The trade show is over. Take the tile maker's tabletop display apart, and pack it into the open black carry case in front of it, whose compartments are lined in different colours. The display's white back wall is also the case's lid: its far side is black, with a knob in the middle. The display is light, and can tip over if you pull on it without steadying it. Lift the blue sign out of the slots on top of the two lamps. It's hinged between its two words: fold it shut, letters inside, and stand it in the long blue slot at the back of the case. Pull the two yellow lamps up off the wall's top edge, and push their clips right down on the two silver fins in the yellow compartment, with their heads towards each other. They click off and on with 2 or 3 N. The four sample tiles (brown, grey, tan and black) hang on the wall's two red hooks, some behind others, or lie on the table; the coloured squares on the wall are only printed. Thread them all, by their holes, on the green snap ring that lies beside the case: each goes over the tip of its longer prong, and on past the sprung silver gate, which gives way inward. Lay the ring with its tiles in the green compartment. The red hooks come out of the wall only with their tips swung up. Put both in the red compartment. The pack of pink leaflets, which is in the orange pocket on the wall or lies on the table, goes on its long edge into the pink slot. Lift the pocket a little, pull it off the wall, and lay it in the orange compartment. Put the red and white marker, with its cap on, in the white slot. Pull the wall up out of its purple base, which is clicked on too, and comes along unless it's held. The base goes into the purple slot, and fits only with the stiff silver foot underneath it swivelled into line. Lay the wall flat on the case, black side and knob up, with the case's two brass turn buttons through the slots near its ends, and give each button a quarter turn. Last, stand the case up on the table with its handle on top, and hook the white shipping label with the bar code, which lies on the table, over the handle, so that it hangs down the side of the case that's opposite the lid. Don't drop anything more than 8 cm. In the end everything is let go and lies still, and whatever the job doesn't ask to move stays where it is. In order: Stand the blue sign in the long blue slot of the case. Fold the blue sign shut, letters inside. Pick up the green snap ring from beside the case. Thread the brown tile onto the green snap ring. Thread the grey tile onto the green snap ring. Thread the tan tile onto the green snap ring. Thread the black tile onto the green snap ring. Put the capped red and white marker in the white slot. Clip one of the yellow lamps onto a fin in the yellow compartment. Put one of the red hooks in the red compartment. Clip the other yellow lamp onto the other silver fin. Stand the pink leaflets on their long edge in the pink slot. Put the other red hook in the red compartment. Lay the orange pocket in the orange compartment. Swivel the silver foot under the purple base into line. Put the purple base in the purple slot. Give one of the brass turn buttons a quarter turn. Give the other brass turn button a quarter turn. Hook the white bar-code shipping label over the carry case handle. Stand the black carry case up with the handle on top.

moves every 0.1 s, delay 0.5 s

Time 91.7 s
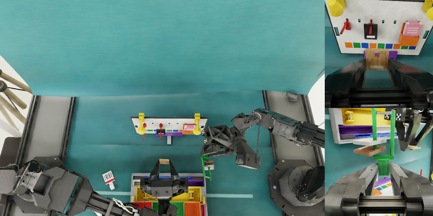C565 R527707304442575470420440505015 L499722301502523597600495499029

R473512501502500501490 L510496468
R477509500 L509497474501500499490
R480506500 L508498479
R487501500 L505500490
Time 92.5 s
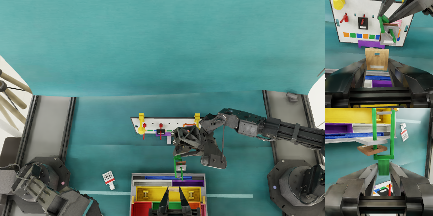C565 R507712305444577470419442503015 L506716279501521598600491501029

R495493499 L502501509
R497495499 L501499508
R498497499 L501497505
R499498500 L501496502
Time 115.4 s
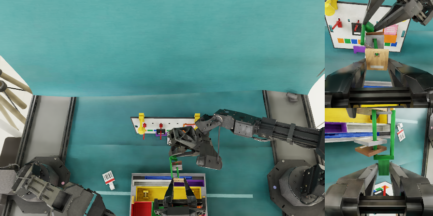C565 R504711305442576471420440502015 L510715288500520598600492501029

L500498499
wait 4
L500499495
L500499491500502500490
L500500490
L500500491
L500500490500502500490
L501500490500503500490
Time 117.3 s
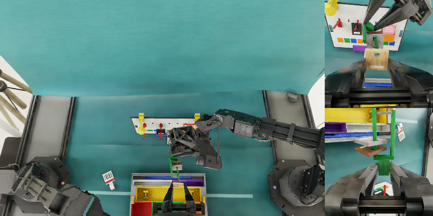C565 R504711305442576471420440503015 L509714284503520598600491498029

L501504497
L500505498
L500505498
L500506499
L500504500
L500502501
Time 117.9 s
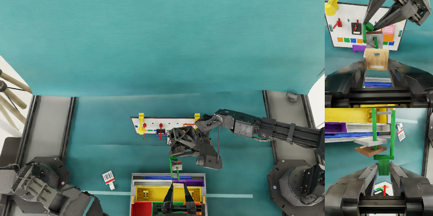C565 R504711305442576471420440503015 L510713283504520598599490498029

hold
hold
L500501504
L500501509
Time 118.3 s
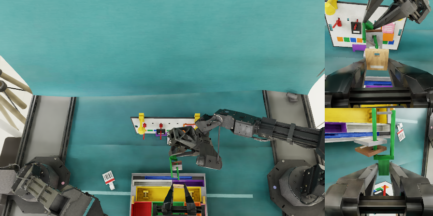C565 R504711305442576471420440503015 L510714283504520598600491498029

L500501508
L500500507
L500499506
L500498505
L499498505
L499497508
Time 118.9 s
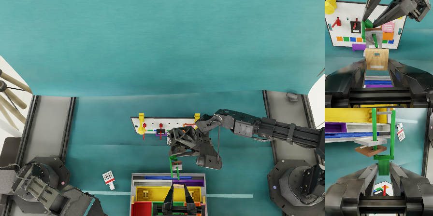C565 R504711305442576471420440503015 L510715283504520598600492497029

L500497511
L500495509500498498490
L500493509500498498490
L500492509500498498490
L500492509
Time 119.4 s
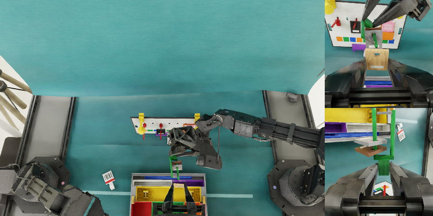C565 R504711305442576471420440503015 L510716284504520598600493497029

L500492508
L500492508
L500493508
L500492508
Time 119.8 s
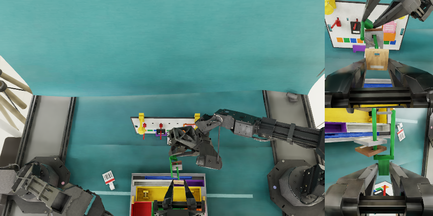C565 R504711305442576471420440503015 L510716286503519598600493498029

L500493507
L500495505
hold
L500499497
L500499497
L500499497
L500499497
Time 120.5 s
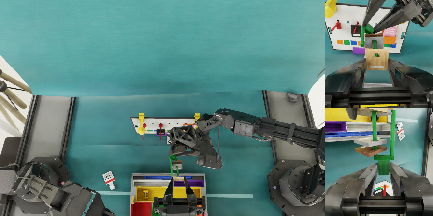C565 R504711305442576471420440503015 L510715289501519598600492500029

L500499497
L500499497
L500499498
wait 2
L500499495
L500500492500501500490
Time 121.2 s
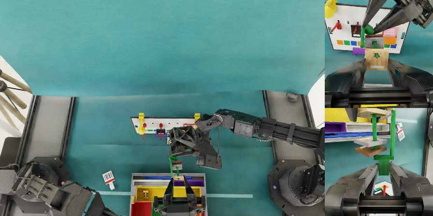C565 R504711305442576471420440503015 L510715289501519598600492500029

L500500489
R501501502 L500500490
R501501502 L500501490500502500490
R501500503 L500501488
L500501486500503500490
L500501487500503500490
L501502492
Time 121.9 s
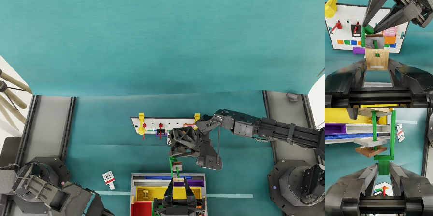C565 R504711304442576470420440503015 L510714288502519598600491500029

L501503496
L501503498
L501504499
L501504499
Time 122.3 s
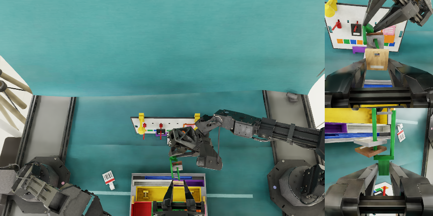C565 R504711304443577471420440501015 L509714284505519598600491497029

L501504499
L501503499
L501503499
L501503499
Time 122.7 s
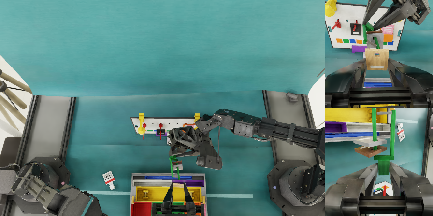C565 R504711305442576471420440502015 L509714284505519598600491496029

L500504499
L500503499
L500503500
L500503499
L500503499
L500503500
L500502500
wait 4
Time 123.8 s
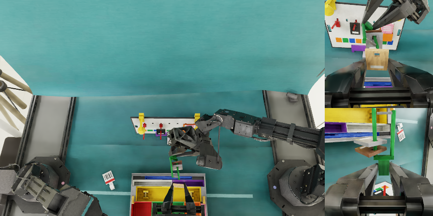C565 R504711305442576471420440502015 L510714283506519598600491496029

L501499504
L502498508
L501499507
L500498507
L499498506
L499497506
L499497506
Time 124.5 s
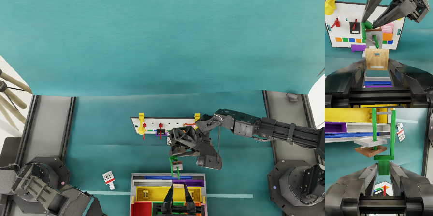C565 R504711305442576471420440502015 L510714283506520598600491496029

L499497506
L500497505
L500496506
L500496506500499499490
L500496506
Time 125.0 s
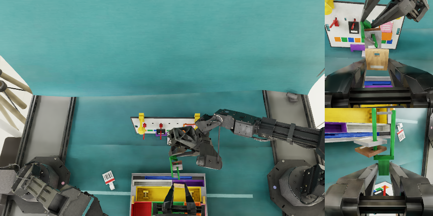C565 R504711305442576471420440502015 L510715284506520598600492495029

L500495508500498499490
L500496508
L500495507499498499490
L500496504
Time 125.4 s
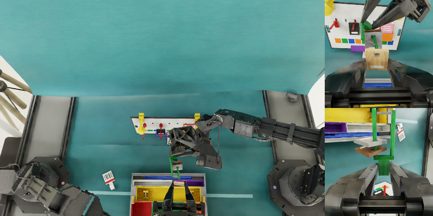C565 R504711305442576471420440502015 L510715286505519598600492496029

L500496501
L500496501
L500496500
L500497501
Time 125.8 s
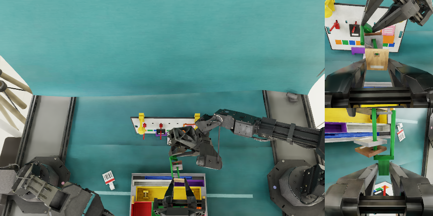C565 R504711305442576471420440502015 L510715288503519598600492498029

L500497500
L500498501
L500497501
L500497501
L500498501
L500498501
L500498501
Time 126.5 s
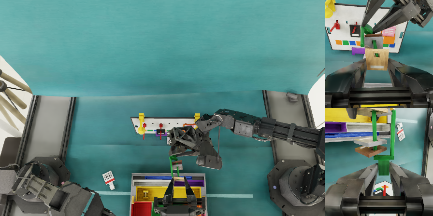C565 R504711305442576471420440503015 L510714288503520598600491499029

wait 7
L500500496
L500500492500502500490
L500499490
L499500490
L500501488500503500490
L500500485501503500490
L499500482500504500490
L499501481500504500490
L499501483500504500490
L499503487
L500506491
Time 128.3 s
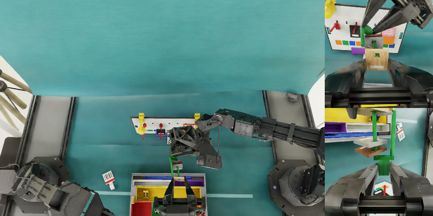C565 R504711305442576471420440503015 L510714288503520598600491498029

L499507492
L499507492
L500507491
L500507492
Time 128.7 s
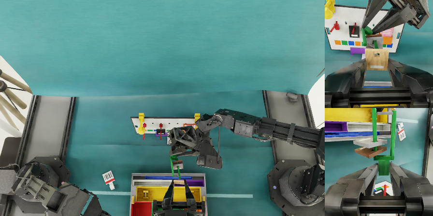C565 R505712305443577471420441502015 L510712285506519598599490496029

L500507495
L500506497
L500505499
L500505500
L500504500
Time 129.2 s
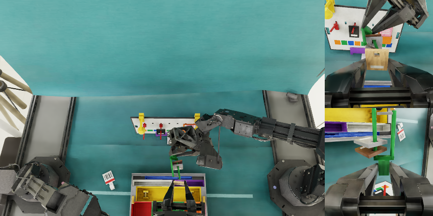C565 R504711305442576471420440502015 L510712284507519598599490495029

L500503500
L500503500
hold
hold
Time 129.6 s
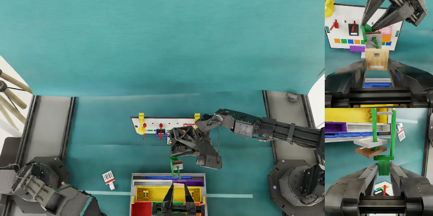C565 R504711305442576471420440502015 L510713283507520598599490495029

hold
hold
L501499501
L503498503
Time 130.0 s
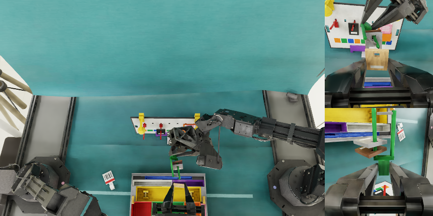C565 R504711305442576471420440502015 L510714283507520598599491495029

L503499503
L502499502
L502498501
L501498502
L501498502
L501498502
L501498502
L501499501
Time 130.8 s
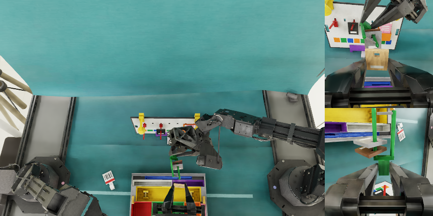C565 R504711305442576471420440502015 L510714283507520598599491494029

hold
hold
hold
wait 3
L501500503
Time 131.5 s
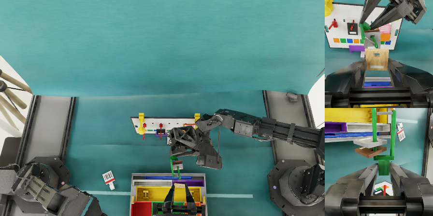C565 R504711305442576471420440502015 L511713283507520598599490494029

L502500507
L501500506
L500500504
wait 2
L498500503
L498501506
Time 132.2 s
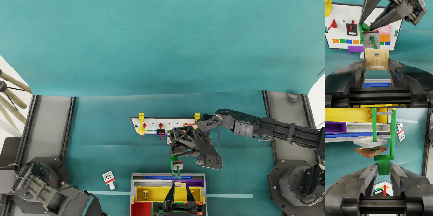C565 R504711305442576471420440502015 L511713285507520598599490495029

L499500507
L499498508
L498496509
L498495508
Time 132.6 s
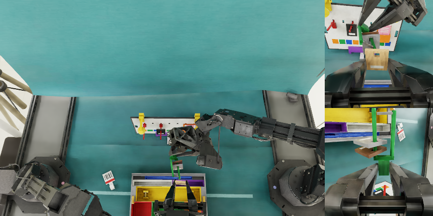C565 R504711305442576471420440502015 L511714285507520598599491495029

L498494508
L498493508
R500501498 L498494507
R500501498 L499494507
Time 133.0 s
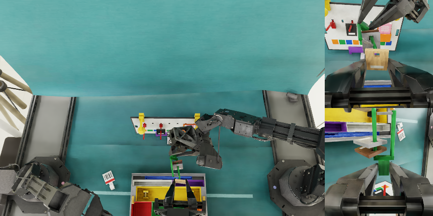C565 R504711305442576471420440503015 L511716287508519598600493494029

L499494507
L499494506
L499495506
R500500498 L499497506
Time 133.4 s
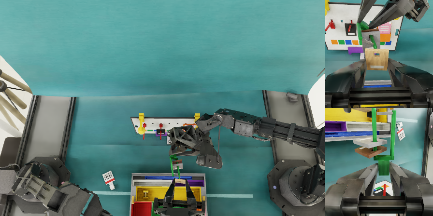C565 R504711305442576471420440503015 L511716287508519598599493493029

L499500502
L500500495
L500500493
L501500493
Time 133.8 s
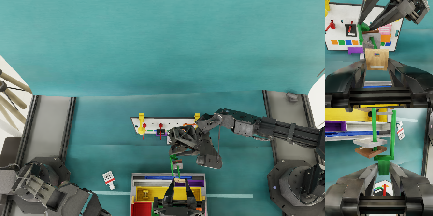C565 R504711305442576471420440503015 L511714288508520598599491494029

L501500494
L500500496
L500500497
L500500498
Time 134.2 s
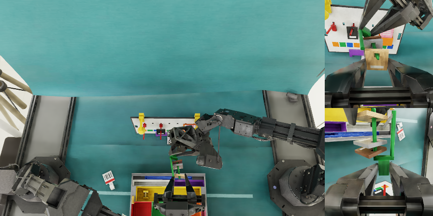C565 R504711305442576471420440502015 L511714290506520598599491496029

hold
hold
hold
hold
hold
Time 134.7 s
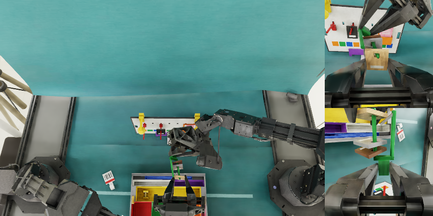C565 R504711305442576471420440502015 L511714289507520598599491495029

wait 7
L499501506
L499502511
L498504516
L498504520
L497505525
L497505526
L497505521
L498504513
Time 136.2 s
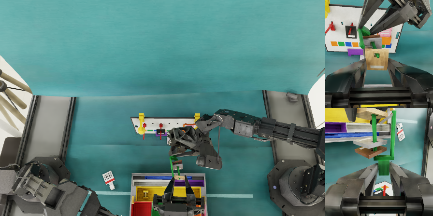C565 R504711305442576471420440503015 L511714290509520598599490493029

L499502507500498501518
L499502505500499501518
L499502505500499501513
L499502505
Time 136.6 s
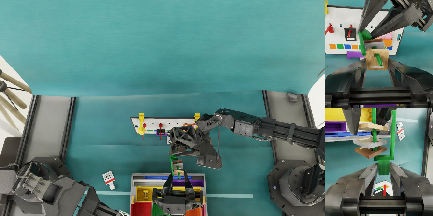C565 R504711305442576471420440503015 L510715295509520598599490493029

L499502504
L500502503
L500502501
L502499485
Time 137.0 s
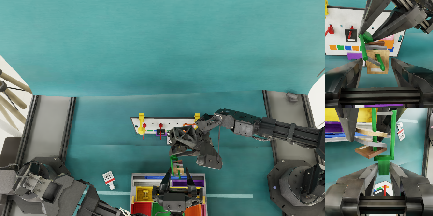C565 R504711305442576471420440503015 L510715296508520598599490494045

L503496470
L504498471
R514495499 L501504472
R528490499 L498508478
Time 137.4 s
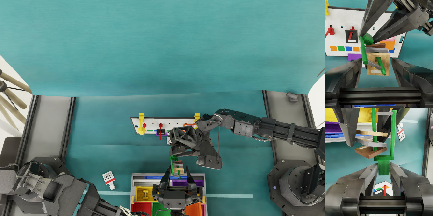C565 R504711305442576471420440503015 L510715297507520598599491494046

R531487502 L498508482500500502500
R532490504 L493513500499499503500
R535497505 L486518515499499504500
R538502504 L481521527499498505500
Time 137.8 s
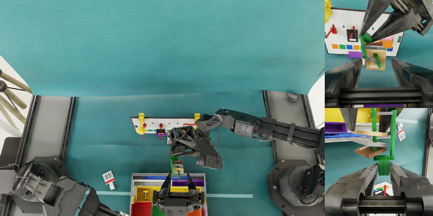C565 R506712304443577471419441502015 L510712290507520598599490495046

R528503503 L485511524499498502500
R529510501501499497490 L484509527498497502500
R533516499500498497490 L481510530498497502500
R538519499500498497490 L479512536498496502500
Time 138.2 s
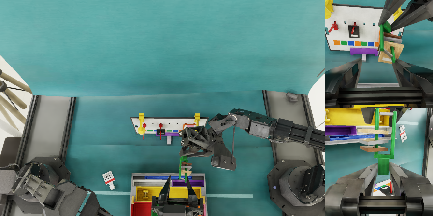C565 R516707304441575471421439504016 L508717289507521598600493494047

R528517499499499496490 L485506532499496501500
R513507501 L487509531499497501500
R504503503 L488512525499499502500
R502502503 L489512523
